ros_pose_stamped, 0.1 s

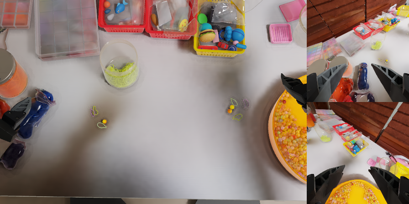R 348 -283 165, 65 35 -68, 58 -80 15, 66. L 354 261 162, 62 -36 -70, -62 -77 -16, 65. Camera 102 19 827, 29 -3 -96, -9 -100 0
right_pose: {position: {x: 0.3476, y: -0.2834, z: 0.1653}, orientation: {x: -0.862, y: -0.308, z: -0.398, w: 0.058}}
right_gripper: {position: 0.0664}
left_pose: {position: {x: 0.3538, y: 0.2614, z: 0.1619}, orientation: {x: 0.859, y: -0.335, z: 0.382, w: 0.059}}
left_gripper: {position: 0.0647}

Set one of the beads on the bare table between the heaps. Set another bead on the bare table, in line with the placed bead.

right_pose: {position: {x: 0.3454, y: -0.2736, z: 0.1621}, orientation: {x: -0.847, y: -0.376, z: -0.374, w: 0.051}}
right_gripper: {position: 0.0251}
left_pose: {position: {x: 0.3498, y: 0.2405, z: 0.1586}, orientation: {x: 0.839, y: -0.414, z: 0.350, w: 0.053}}
left_gripper: {position: 0.0235}
